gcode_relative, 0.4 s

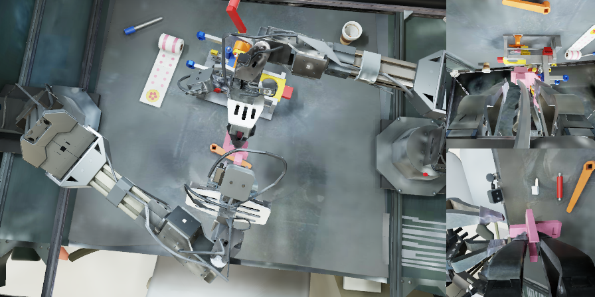R -49 0 224, -58 12 -81, 80 -12 -59, 7. L -105 0 222, 80 -12 -59, 17 99 2, 33. Camera -196 22 919, 19 1 -98, 9 -100 1

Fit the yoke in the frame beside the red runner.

T1 G91 G1 X0.0 Y0.0 Z0.0 A0.0 B0.0 C0.0 S0.0
T2 G91 G1 X6.7 Y-1.3 Z-6.8 A0.5 B0.1 C0.0 S31.7
